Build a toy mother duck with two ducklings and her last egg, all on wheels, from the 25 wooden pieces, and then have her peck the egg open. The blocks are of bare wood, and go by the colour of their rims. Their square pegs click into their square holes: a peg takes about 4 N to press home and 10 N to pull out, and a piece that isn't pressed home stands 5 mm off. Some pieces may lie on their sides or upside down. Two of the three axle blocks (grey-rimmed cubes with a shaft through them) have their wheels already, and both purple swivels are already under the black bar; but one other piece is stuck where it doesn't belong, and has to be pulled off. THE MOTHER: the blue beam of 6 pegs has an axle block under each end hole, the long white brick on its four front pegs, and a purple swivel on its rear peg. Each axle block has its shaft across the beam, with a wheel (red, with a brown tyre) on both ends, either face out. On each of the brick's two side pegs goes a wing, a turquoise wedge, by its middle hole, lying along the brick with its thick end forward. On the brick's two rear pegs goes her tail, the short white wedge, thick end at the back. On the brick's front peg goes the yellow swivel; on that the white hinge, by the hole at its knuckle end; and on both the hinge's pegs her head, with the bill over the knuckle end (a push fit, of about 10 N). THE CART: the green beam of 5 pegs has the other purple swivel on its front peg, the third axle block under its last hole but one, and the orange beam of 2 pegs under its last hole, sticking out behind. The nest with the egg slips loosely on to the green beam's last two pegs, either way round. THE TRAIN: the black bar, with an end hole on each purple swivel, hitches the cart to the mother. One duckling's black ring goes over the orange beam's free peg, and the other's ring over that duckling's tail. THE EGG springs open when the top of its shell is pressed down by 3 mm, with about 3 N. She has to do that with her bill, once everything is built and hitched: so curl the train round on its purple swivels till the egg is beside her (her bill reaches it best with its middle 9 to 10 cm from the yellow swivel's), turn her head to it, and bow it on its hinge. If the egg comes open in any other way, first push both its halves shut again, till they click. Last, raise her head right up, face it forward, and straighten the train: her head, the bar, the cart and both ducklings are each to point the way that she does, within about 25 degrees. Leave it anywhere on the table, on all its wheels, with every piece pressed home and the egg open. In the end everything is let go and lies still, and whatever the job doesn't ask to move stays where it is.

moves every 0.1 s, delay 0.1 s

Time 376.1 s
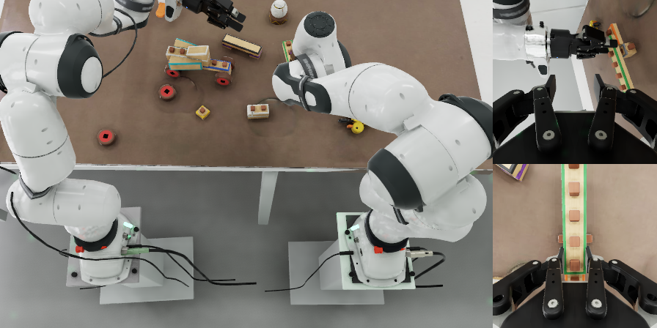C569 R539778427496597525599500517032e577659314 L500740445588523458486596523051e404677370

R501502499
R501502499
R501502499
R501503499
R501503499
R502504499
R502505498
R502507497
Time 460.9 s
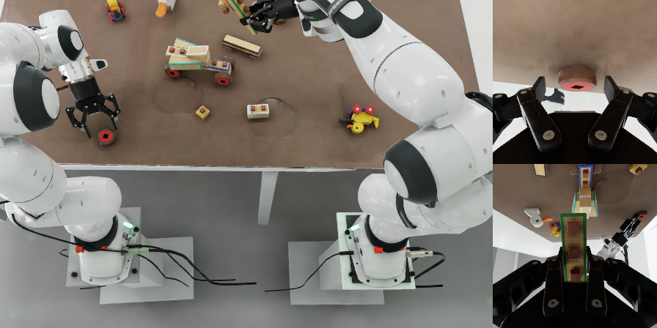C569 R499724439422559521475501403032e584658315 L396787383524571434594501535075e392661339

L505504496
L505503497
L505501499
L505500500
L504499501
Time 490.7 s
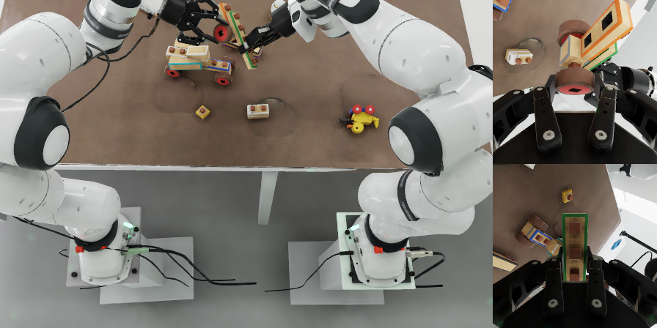C569 R498741425424563485453431445032e587658328 L487731432583555491552430549051e400659328

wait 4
L499500500500499499490
L499500500500499498490
hold
L500500500
hold
L500500500
hold
L501499501
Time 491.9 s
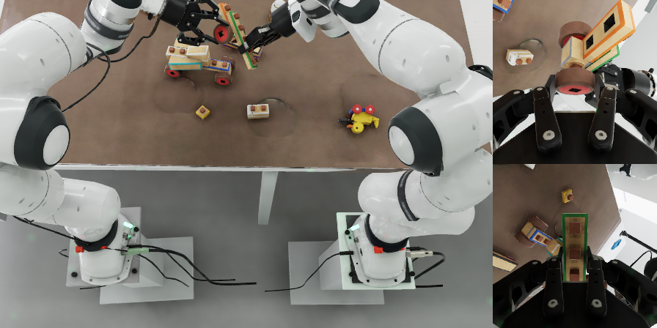C569 R498741425424563485453431445032e587658328 L487732432583555491552430549051e400659328

L501499501
hold
L501500501
hold
hold
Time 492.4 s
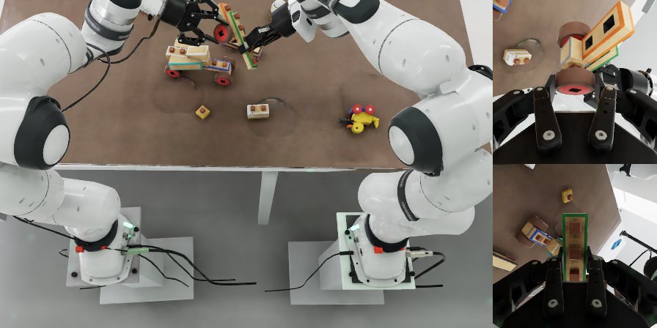C569 R498741425424563485453431445032e587658328 L487732432584554492550429550051e400659328

L501501501
L501502501
L501502502
L502503502
L503503503
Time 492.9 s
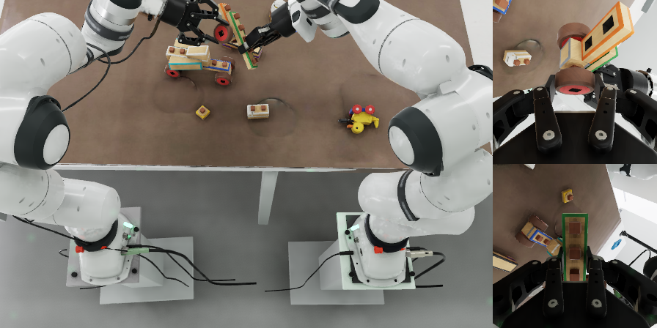C569 R498741425424563485453431445032e587658328 L487732432584553492550429549051e400659328

L503503503
L503503502
L502502502
L502502502
L502501502
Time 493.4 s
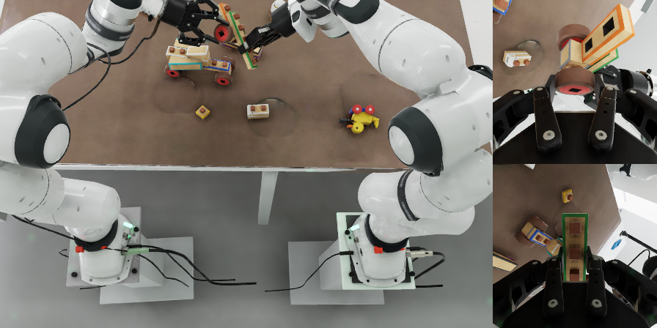C569 R498741425424563485453431445032e587658328 L487733433584553492550429550051e400659329

L502501502
L502501502
L502500502
L502500501
hold
hold
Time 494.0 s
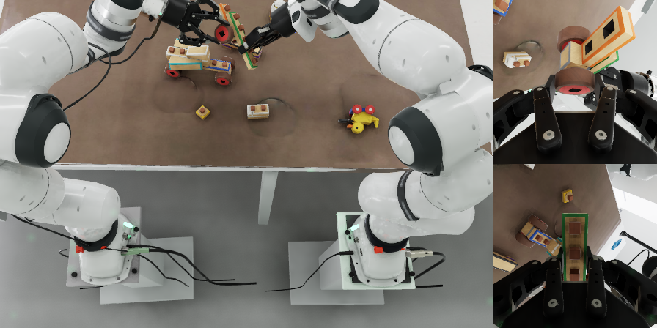C569 R498741425424563485453431445032e587658328 L487733433584553492550429550051e400659329

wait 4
R498498498 L500501501
R496496497 L501503502
R494495495500498500490 L501506503
R493493494 L501508504500499501490
R491492492500497501490 L501509505
R490490491500497501490 L501511506
R488489490500496502490 L501513506
R487487488499496502490 L501514507
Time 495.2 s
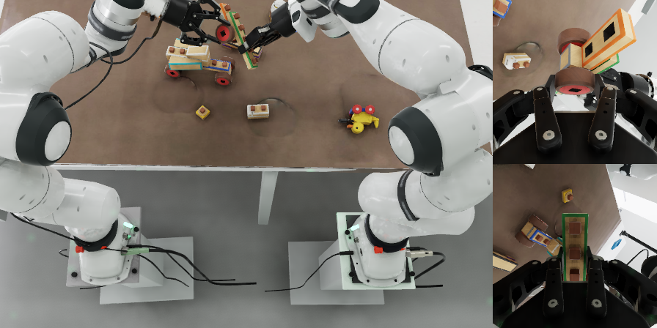C569 R498741425424563485453431446032e587658328 L488734434584554492550429550051e400660330

R488487489499496502490 L501512506
R488487489499496502490 L501512506
R488487489499496502490 L501512506
R488487489499496502490 L501512506
R488487489499496502490 L501512506
R488487489499496502490 L501512506
R488487489499496502490 L501512506
R488487489499496502490 L501512506
R490489490500496502490 L501510505
R492491492500497501490 L500508504
R494494494 L500506503
R496496495500498501490 L500504502
R498498497500499500490 L499503501
R500499498 L499501500
R500500499
R502502500500500500490 L499499499500500500490
R504504502500501499490 L498498498
R504504502 L498497498
R504504502 L498497498
R504504502 L498497498
R504504502 L498497498
R504504502 L498497498
R504504502 L498497498
R504504502 L498497497
R504504502 L498497497
R504504502 L498497497
R502502500 L498497497
R500500499500500500490 L498497497
L498497497
L498497497
L498497497
L498497497
L499499498
L499501499
hold
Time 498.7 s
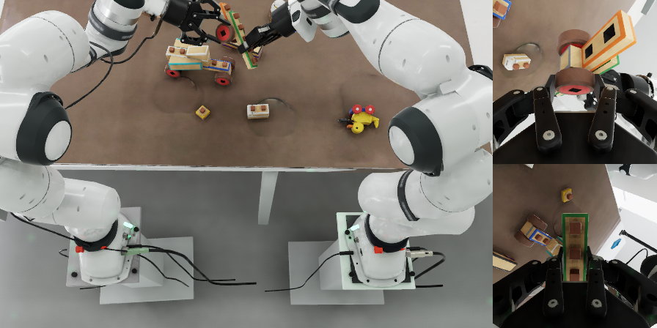C569 R498741425424563485453430446032e587658328 L488734434584554492550429549051e400660330

hold
L500501499500500500524
L500501499500500500524
L500501499500500500524
L499502500500500500516
R497497498 L500505501
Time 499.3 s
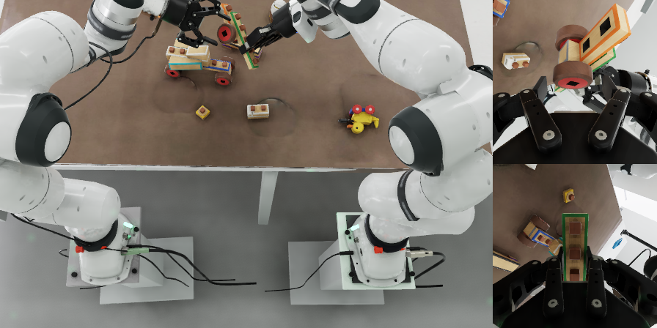C569 R499742425424563486452430446032e588658328 L488733434584553492550428549073e400659330

R496496498 L500507501
R496495498 L501507501
R497495499 L501506501
R498496500 L501505502
R499496500 L501503503
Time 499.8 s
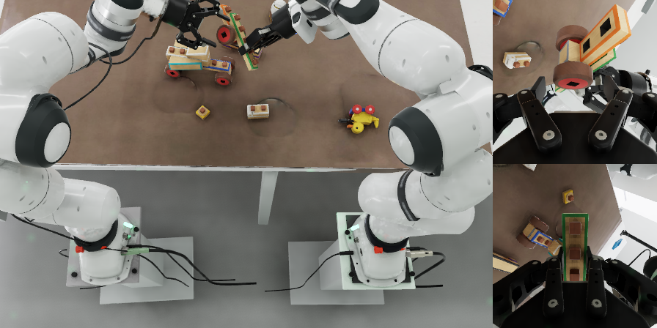C569 R499742425424563485452430446032e587658328 L488734433584553492550429549075e400659330

R499497500 L502502504
R500498499 L502502504
L498500504
L495497504
R502500499502498500490 L485491505
R503501499503497500490 L476485505
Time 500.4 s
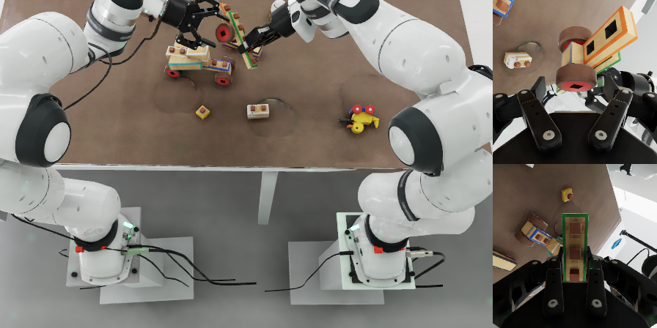C569 R498741425424563485453431445032e587658328 L487734433584554492550429550075e400659329

R505502499508495500490 L466477504
R507503500512493499490 L458471501
R507503500510494499490 L465475497
R510505500514493498490 L466477496500501503483
R513507501518491498490 L468479496499501503483
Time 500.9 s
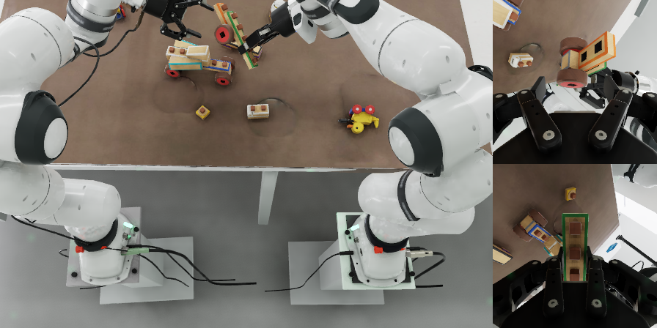C569 R498741425424563486459436435032e587658328 L477728437585552493548428550074e399659329

R515509501522490498490 L475491501494499505485
R517511501524489497490 L482502506490497507500
R517510500523490497490 L496518512486495509500
R517509500521491497490 L508529516484494509500
R515508500518493497490 L514535521484494509500
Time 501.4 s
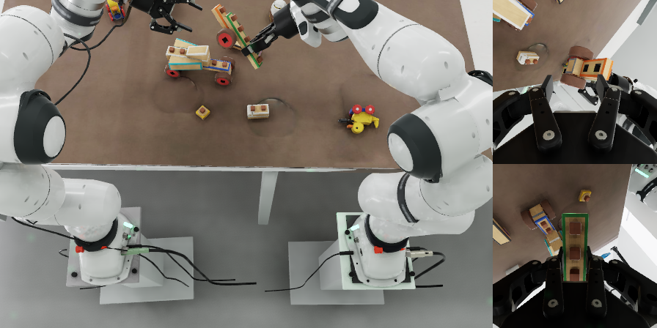C569 R501742426426566491470455416032e587658325 L470727438583555493548434557058e398659329

R514508500517494498490 L518540526484493510500
R513507500517494498490 L520542528483493510500
R512507499517494499490 L521540528484493510500
R511506499517494499490 L521540528484493510500
R511505499517494500490 L521540528484493511500
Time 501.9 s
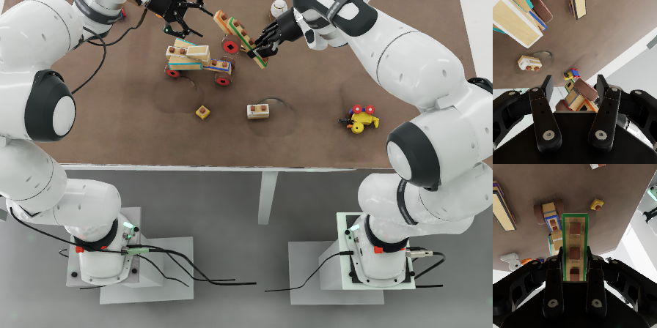C569 R504744426428569496481475405032e586658322 L476741445579561489548452573058e400662341

R510505500517494500490 L521539528484493510500
R510504500517494500490 L521539529484492510500
R510504500517493500490 L522540529484492510500
R510504499516494500490 L521540529485492511500
R510504499516493499490 L522541528485493510500
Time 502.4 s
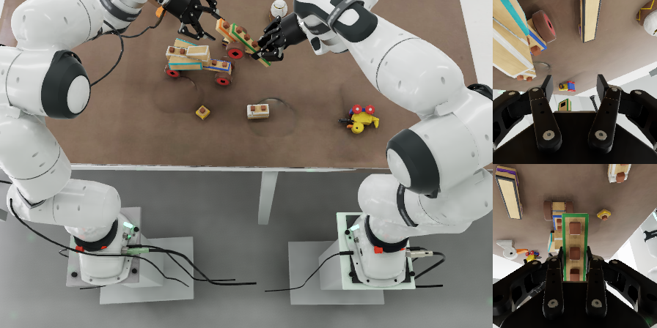C569 R506745426428570502493495400032e585658319 L483755452574565483544472586058e403668356

R510504499516493498490 L523541528485493510500
R510504499515493497490 L522539527486493510500
R508503499511496498490 L516528522491495508500
R509503499510496497490 L515524519493496507500
R509504499510495497490 L513521515495497506500
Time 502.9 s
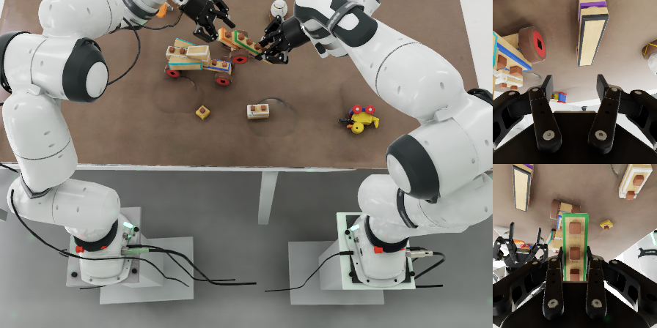C569 R508746427430571505504511401032e585658316 L490769459570568478538491592058e407677369

R510504499510495496490 L512519512495497506500
R510505499509495496490 L511518511496497506500
R510505499508496496490 L509515510497498506500
R511505499509495495490 L508513509498498505500
R512506499511494494490 L507512507499499505500
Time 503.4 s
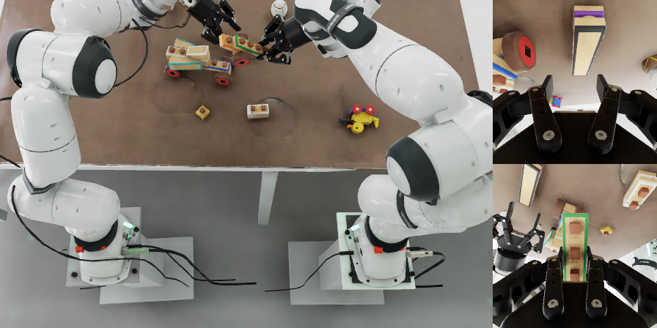C569 R509746427431572507512521403032e585658316 L495774461569568476536497593058e410681374

R513506499512493493490 L506511506499499505500
R512506498510494494490 L505510505499499504500
R513506498513492493490 L503507506500499504500
R515507499516489492490 L502505506500499504500
R514507499513492493490 L501504506500499504500
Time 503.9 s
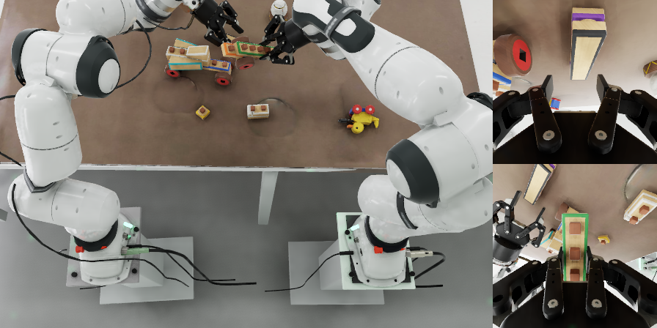C569 R511747427433574509524533409032e585658315 L496777461568569475535499594058e411683375

R512505498509495495490 L501503506500500504500
R510504497505499496490 L501503506500500504500
R509503498503500497490 L502503505500500503500
R508503498502501497490 L501503504
R508504498502501497490 L500503502
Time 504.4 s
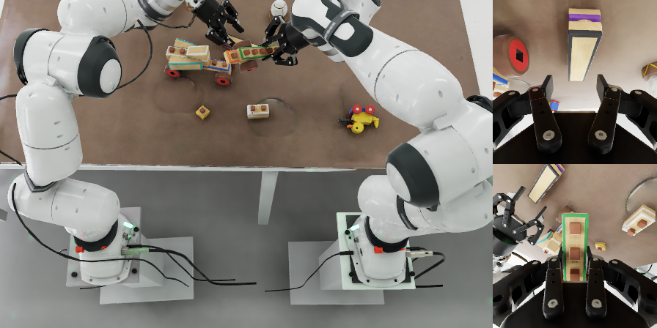C569 R512748427435575511531539413032e585658313 L497777462567570475535499594058e411683376

R507503498 L498502501
R505502498
R502501498
L499498499
L500498498
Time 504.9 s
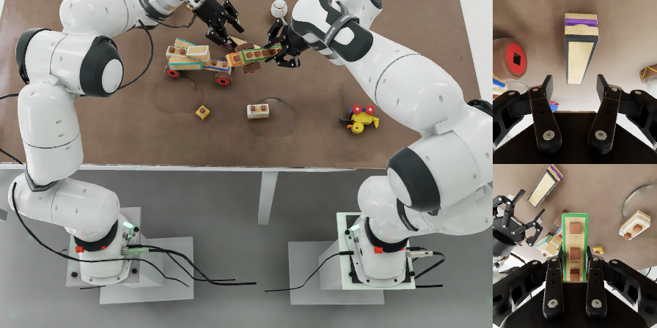C569 R514749427437577513531540414032e585658311 L497778463566571475535500594058e412684376

L500498498
L500498498
L500498498
L500498498
L500498498
L500498498
L500498498
L499498498
L499498499
L499499499
L499499499
L499499499
L499499499
L499499498
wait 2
R502501502505495498490
R505503502511490496490
R507504503517485494490
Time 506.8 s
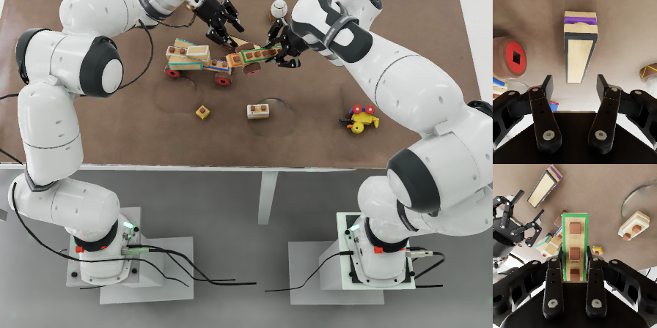C569 R514749427438577513533541415032e585658311 L497778463566571476535499594058e412684376

R509505502520483493490
R510506500520481491490
R511507497520481490490
R512506496518480490490
R513506496517479490490
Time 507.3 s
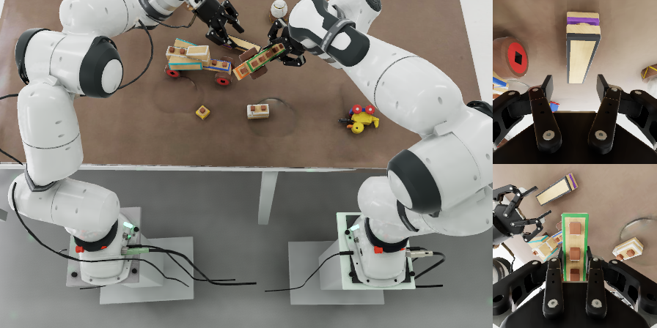C569 R517750429442579518553554434032e585658311 L497778462566571475535500594058e412684376

R514505496516478489490
R515505497515478488490
R515504497515478488490
R514504497514478489490
R514503498514477489490
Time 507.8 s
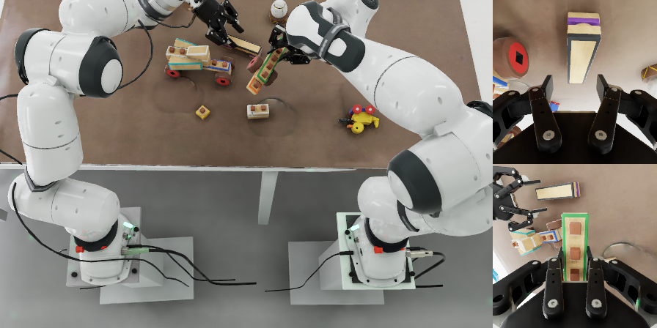C569 R520753429449584518575554461032e585658311 L496778462566571475535500594058e412684376

R514503498514477489490
R513503498514477489490
R513503498514477489490
R512503498514477489490
R513504498514477489490
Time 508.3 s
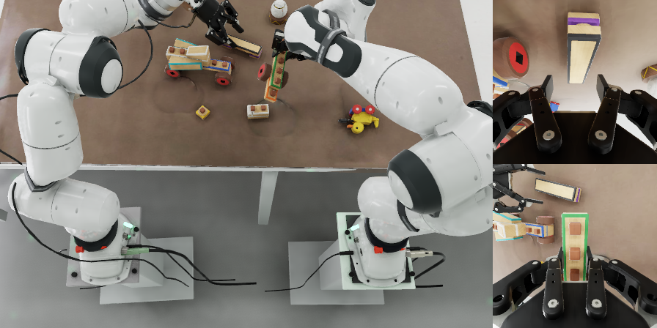C569 R524754429456588518588546492032e585658311 L496778462566571475535500594058e412684376

R513505497513476489490
R514506497512476488490
R515506496511475489490
R514505497509475490490
R514506497508474491490
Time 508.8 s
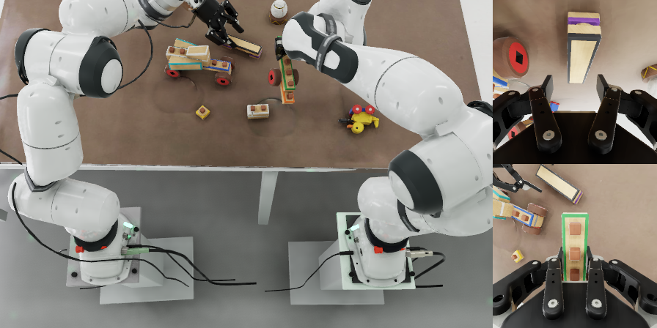C569 R528756430463591519592533524032e585658311 L496778462566571475535500594058e412684376

R514506497506473491490
R513508496504473491490
R512508496503472491490
R510508497502472492490
R508506498502472492490
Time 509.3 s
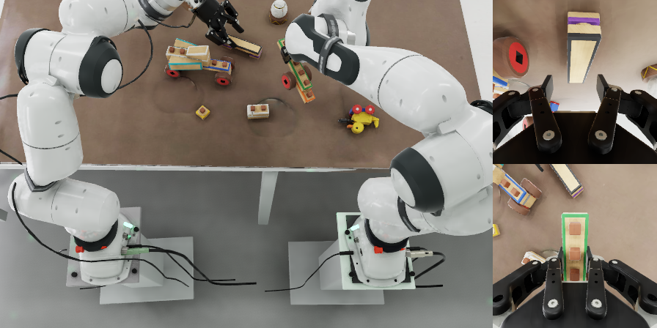C569 R533758429469594517583518553032e586658312 L496778462566571475535500594058e411684376

R507506499502471492490
R507505500502471492490
R507505500501472492490
R507505500501472492490
R505504499500479495490
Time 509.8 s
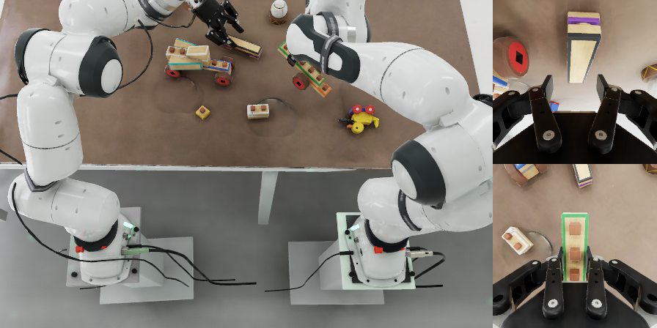C569 R536759429476596513562506578032e587657314 L496778462566571475535500594058e411684376

R504504499500481496490
R505504499500481495490
R505503498500483495490
R503503498499485496490
R502502498498490498490
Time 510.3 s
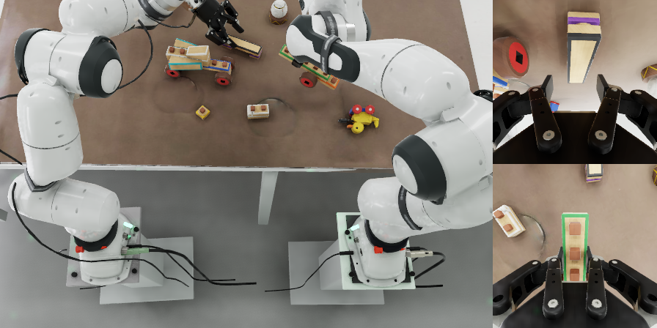C569 R538761430480597511545499589032e587657316 L496778462566571475535500594058e411684376

R501501498498493499490
R501501499498495500490
R500501498498496500490
R500501498498496500490
R500501499498497500490
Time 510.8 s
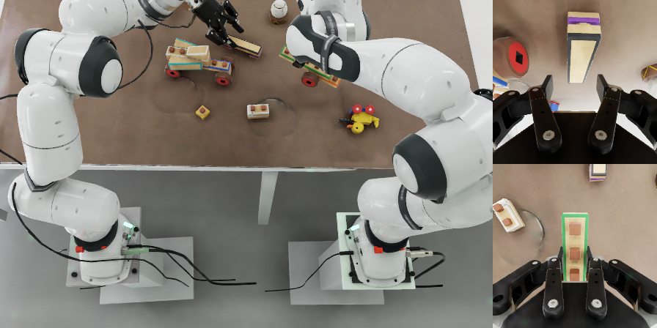C569 R539761430481598510540499592032e588657317 L496778462566571475535500594058e411684376

hold
hold
hold
hold
L503502501500501500500
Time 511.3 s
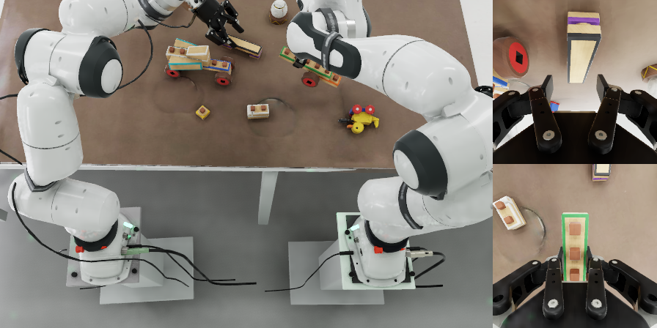C569 R539761430480598508538500592032e588657318 L496778462566571475535500594058e412684376

L505503501500502500500
L510509500500504500500
L514514500500505500500
L514515501500505500500
L514516502500504501500
L513516503501503501500
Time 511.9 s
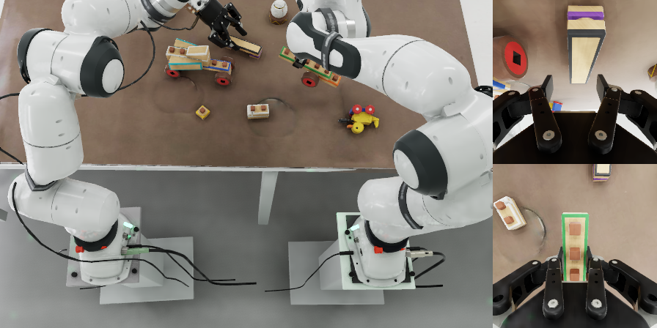C569 R539761430480598508538500592032e588657318 L499780460566570473538499592058e412685377

L512514503
L511513503
L511513505
L511513506
L511514506
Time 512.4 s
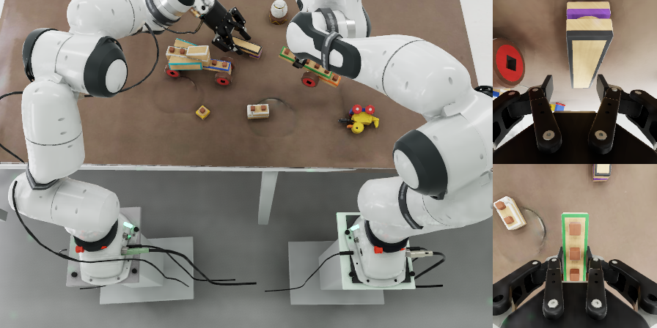C569 R539761430480598508538500592032e588657318 L502782458566569471540500591058e413686378

L510513507
L508511507
L507508508
L506507509
L505506509
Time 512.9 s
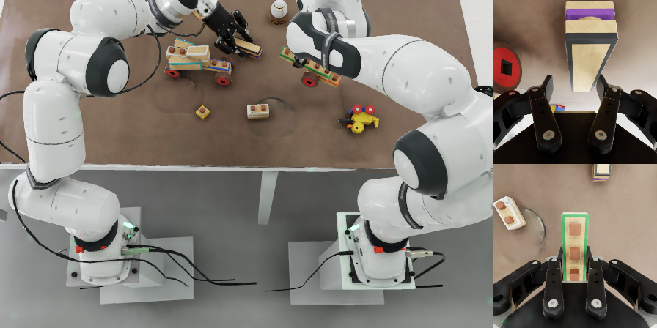C569 R539761430480598508538500592032e588657318 L503784458566569471541500591058e414687378

L505506509
L505506507
L503506505
L501504503
L498502502500500502460
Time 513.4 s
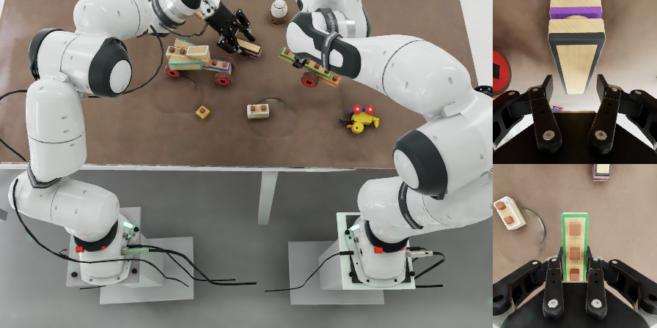C569 R539761430480598508538500592032e588657318 L505786459566570472540498591058e415689379

L497500501499500502460
L497499500499500501460
L498499498499500501461
L499499497498500501468
L499499497498500501468
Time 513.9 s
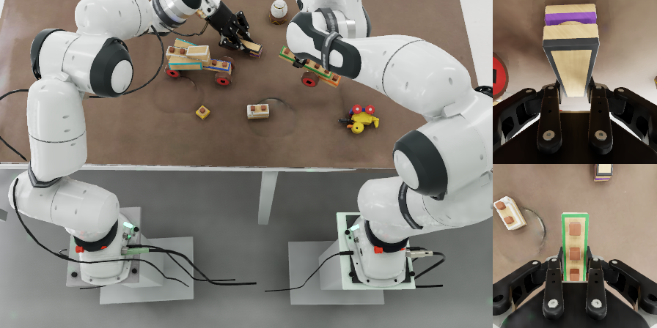C569 R539761430480598508538500592032e588657318 L505786461565571473541498591032e415689380

L499499497499500501468
L499499497
L499499497
L499499497
L499499498
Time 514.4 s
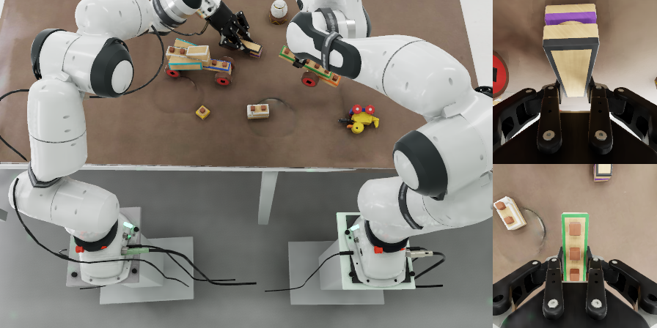C569 R539761430480598508538500592032e588657318 L505786460565571472540499591032e416689380

L499499498
L499499499
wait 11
R497502499499498499490 L500495499
R494504499499496499490 L500492499
R485508498499492497490 L500482499
R478513498498488496490 L500474499
R471517498497485495490 L500464498
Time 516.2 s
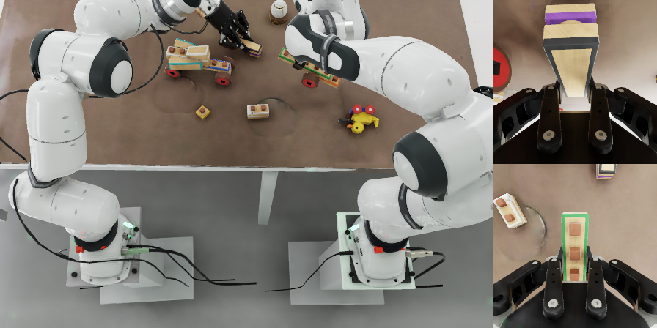C569 R538762428483598508535499594032e588657318 L505784460564571472541499591032e415688379

R466520500496484496490 L500457498
R468517504495486498490 L503455491500498500490
R471514507495489499490 L505455486500496500490
R478510509496493500490 L505468486500497500490
R483507509497495501490 L507472477501496500490
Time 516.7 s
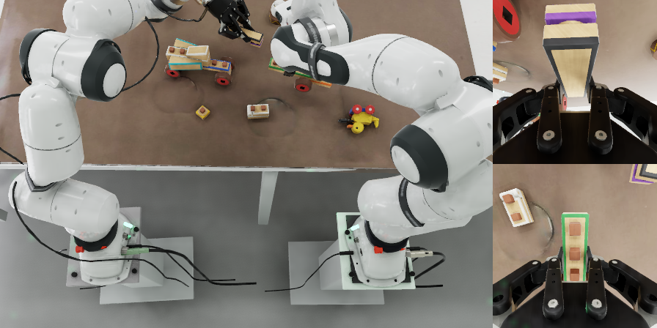C569 R531766426489599504521498598032e587658322 L505768458564572473539500592032e414682373

R486505507497497502490 L510474471501494500490
R488504506497498502490 L511475469501493500490
R489503505497498502490 L514472467501492500490
R489503505497498502490 L516470465502491499490
R490503505498498502490 L517470465502490498490
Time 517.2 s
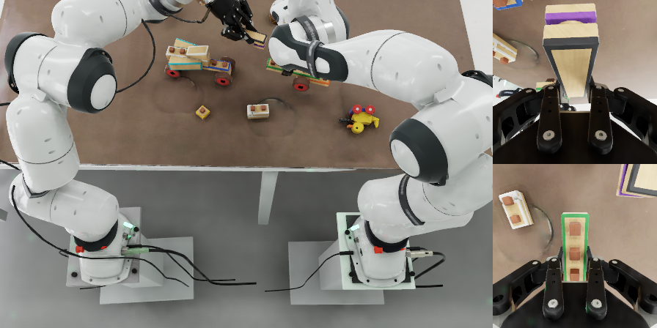C569 R530767427489599503519499598032e587658325 L508758448563574476535501594032e413674363

R492503505 L517472465502490498490
R496503503 L516476467501490497490
R500501502 L514480471501491497490
L511487482501493496490
R503498499 L509496486501493496490
